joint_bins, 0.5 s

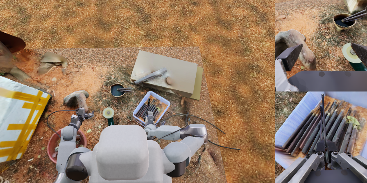R joints -31 51 -68 90 86 16 54, 401 -170 63, 63 -6 -77, -8 -100 1, 6. L joints 93 -63 -45 -106 -17 24 23, 420 330 229, 77 -22 -60, -28 -96 -1, 101. Camera -12 -34 1569, 39 -2 -92, -3 -100 1

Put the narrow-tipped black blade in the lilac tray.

121 132 136 121 131 131 127 0 128 128 128 128 128 128 128 255
